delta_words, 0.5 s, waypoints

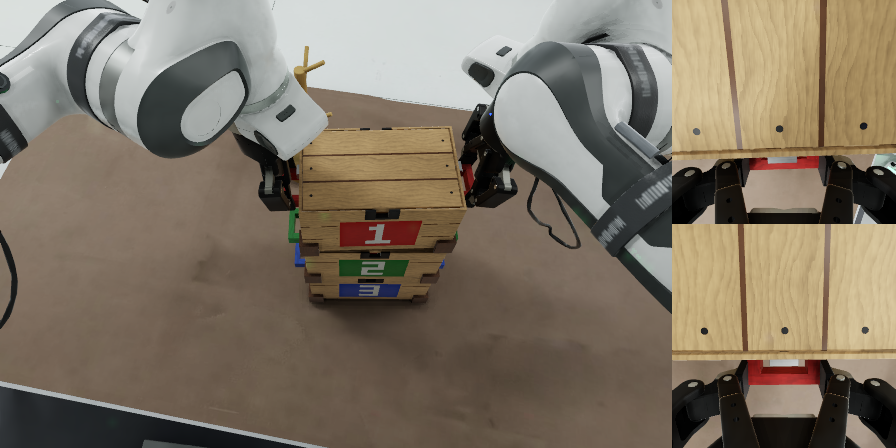R 182 574 354, -21 98 -3, -2 3 100, 57. L -73 570 347, 11 99 -3, -1 -2 -100, 58. Camera 880, -1 89 45, 100 1 0

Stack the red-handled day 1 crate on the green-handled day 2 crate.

R up 5 near 6 tipaway 1 cw 1 tipleft 1 close 40 L right 2 up 2 away 1 tipaway 1 close 41
